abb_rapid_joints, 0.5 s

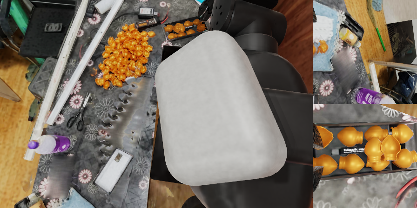R joints -16 -103 113 -80 -77 -33 20, 16 -672 66, 25 5 -97, 32 -95 3, 27. L joints 12 15 46 -131 -18 54 -81, 377 441 252, 75 -33 -57, -39 -92 1, 92. Camera 161 42 900, 3 -23 -97, -99 -14 0
T_ROB_R: MoveAbsJ [-16.3,-103.0,112.6,-79.6,-76.8,-33.2,20.0], vmax, fine, tool0;
T_ROB_R: g_MoveTo 27.1;
T_ROB_L: MoveAbsJ [11.7,14.8,45.7,-131.2,-17.8,53.6,-81.4], vmax, fine, tool0;
T_ROB_L: g_MoveTo 92.4;

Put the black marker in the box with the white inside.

T_ROB_R: MoveAbsJ [-15.9,-95.6,124.0,-69.7,-87.1,-52.0,25.9], vmax, fine, tool0;
T_ROB_R: g_MoveTo 26.7;
